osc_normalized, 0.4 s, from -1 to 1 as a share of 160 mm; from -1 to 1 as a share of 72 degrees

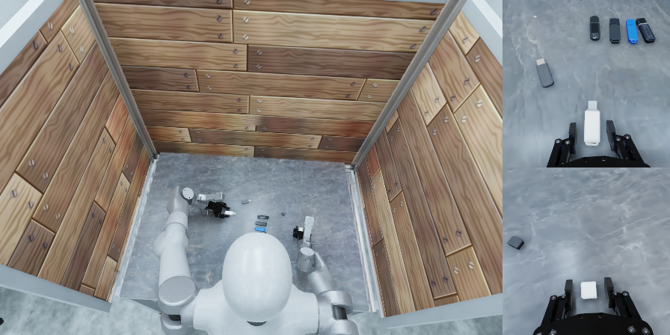R 431 -231 16, 76 -8 -64, -10 -99 0, 39. L 504 161 18, 3 -77 -64, -100 -3 0, 38. Camera -88 34 1356, 55 1 -84, 5 -100 3

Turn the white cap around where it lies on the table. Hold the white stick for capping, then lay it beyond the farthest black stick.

[0.011, -0.006, 0.007, -0.001, -0.007, -0.001, -0.06, 0.008, 0.016, -0.009, -0.003, -0.006, 0.002, -0.06]
